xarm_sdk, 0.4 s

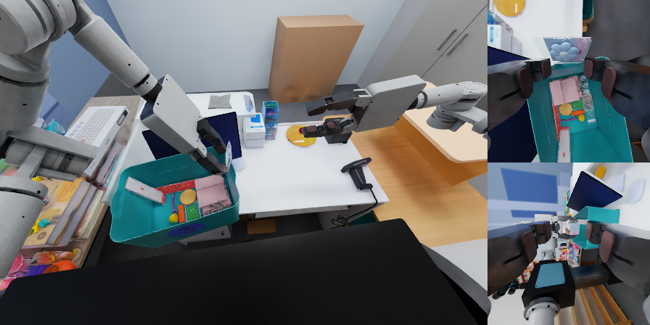R 428 -268 415, 7 98 -20, -1 -20 -98, 83. L 392 15 307, -2 -42 -91, -100 5 0, 67. Base. Head -9 54. Camera 62 -10 751, 58 -8 -81, -14 -99 0
right.set_servo_cartesian([428.5, -267.5, 415.2, -101.8, 0.0, -4.3])
right.set_gripper_position(700)
left.set_servo_cartesian([392.2, 15.5, 307.2, -179.7, -25.1, -93.2])
left.set_gripper_position(562)
base.move(0.0, 0.0, 0.0)
head.move(-8.5, 54.4)

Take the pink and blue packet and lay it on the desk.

right.set_servo_cartesian([425.6, -227.5, 382.9, -101.5, 0.0, -3.4])
left.set_servo_cartesian([411.0, -79.9, 332.0, -179.7, -39.3, -93.2])
left.set_gripper_position(552)
base.move(0.0, 0.0, 0.1)
